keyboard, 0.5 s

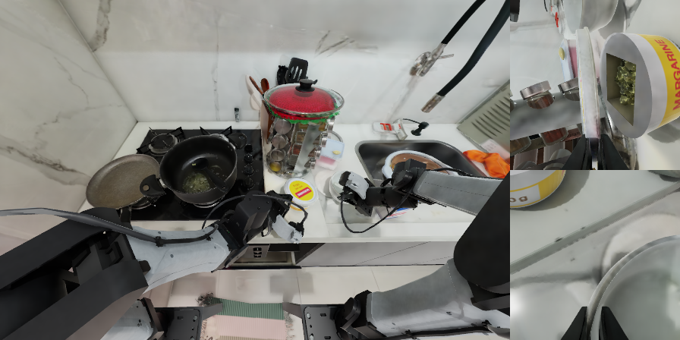R 307 517 275, -46 79 41, 47 -18 86, 9. L 105 455 235, 71 34 62, -26 94 -21, 7. Camera 554, 1 80 60, 100 -1 0

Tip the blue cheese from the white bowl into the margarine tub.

R> s1 z27 L> d4 f1 w5 i1 l1 x7
